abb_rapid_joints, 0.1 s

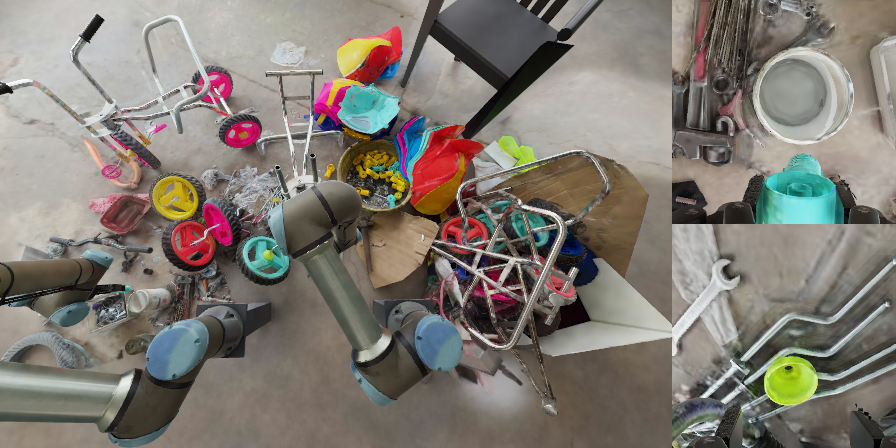R joints 120 -12 109 -210 -82 -50, 395 123 129, 25 31 -92, -96 16 -21, 64. L joints 152 -40 113 -164 -91 56, 132 838 262, 0 -1 -100, -11 99 -1, 42. Camera 147 -62 1290, 23 -1 -97, -2 -100 1
T_ROB_R: MoveAbsJ [120.1,-11.6,109.0,-210.2,-82.0,-50.4], vmax, fine, tool0;
T_ROB_R: g_MoveTo 64.2;
T_ROB_L: MoveAbsJ [152.4,-39.6,113.3,-163.5,-90.7,56.4], vmax, fine, tool0;
T_ROB_L: g_MoveTo 41.8;

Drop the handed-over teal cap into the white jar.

T_ROB_R: MoveAbsJ [120.3,-10.0,106.8,-209.7,-82.1,-50.2], vmax, fine, tool0;
T_ROB_R: g_MoveTo 64.4;
T_ROB_L: MoveAbsJ [153.8,-38.3,113.2,-164.8,-90.6,57.8], vmax, fine, tool0;
T_ROB_L: g_MoveTo 1.3;
